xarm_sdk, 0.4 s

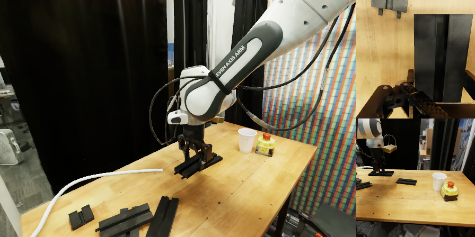R 515 142 109, -2 0 -100, -98 -18 2, 64. Camera 85 488 494, 78 -51 -35, -56 -83 -4
arm.set_servo_cartesian([514.9, 141.9, 109.2, 179.1, 0.1, -79.8])
arm.set_gripper_position(643)

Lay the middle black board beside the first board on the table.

arm.set_servo_cartesian([510.8, 17.3, 75.9, 180.1, 0.3, -86.1])
arm.set_gripper_position(242)
